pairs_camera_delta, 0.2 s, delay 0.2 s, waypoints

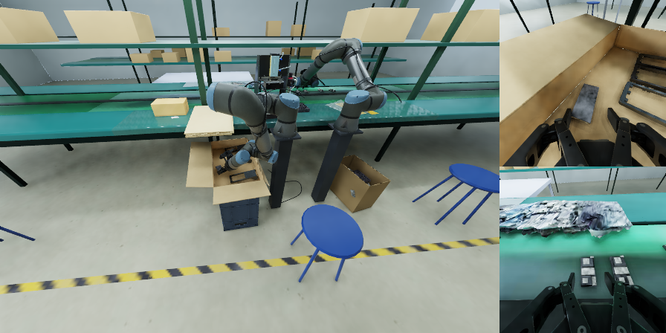R 553 -862 1811, -7 11 99, 99 -7 8, 62. L -193 26 1187, -52 25 82, 67 -47 57, 74. Camera 1254, 0 -78 -63

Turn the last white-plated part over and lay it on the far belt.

R: position x=+0 y=+0 z=+0 rotation rx=+0.0 ry=+0.0 rz=+0.1 | L: position x=+8 y=+0 z=+3 rotation rx=-0.6 ry=-0.4 rz=+0.4 grip=+1
